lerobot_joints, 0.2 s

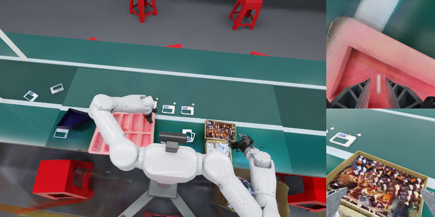R joints 6 49 -32 -119 50 8 33, 254 -410 179, 75 28 -59, 36 -93 1, 82. L joints 0 -50 38 -95 -78 51 -6, 373 177 26, 1 0 -100, -87 -49 0, 17. Camera -152 30 1266, 46 3 -89, 10 -99 2
{"right_j1.pos": 5.7, "right_j2.pos": 49.0, "right_j3.pos": -32.0, "right_j4.pos": -119.0, "right_j5.pos": 50.3, "right_j6.pos": 7.5, "right_j7.pos": 33.5, "right_grip.pos": 99, "left_j1.pos": -0.5, "left_j2.pos": -50.0, "left_j3.pos": 38.2, "left_j4.pos": -95.3, "left_j5.pos": -78.3, "left_j6.pos": 51.5, "left_j7.pos": -6.5, "left_grip.pos": 20}

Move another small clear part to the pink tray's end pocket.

{"right_j1.pos": 5.7, "right_j2.pos": 49.0, "right_j3.pos": -32.0, "right_j4.pos": -119.0, "right_j5.pos": 50.3, "right_j6.pos": 7.5, "right_j7.pos": 33.5, "right_grip.pos": 99, "left_j1.pos": -6.5, "left_j2.pos": -51.9, "left_j3.pos": 44.3, "left_j4.pos": -96.6, "left_j5.pos": -82.8, "left_j6.pos": 48.9, "left_j7.pos": -6.6, "left_grip.pos": 21}
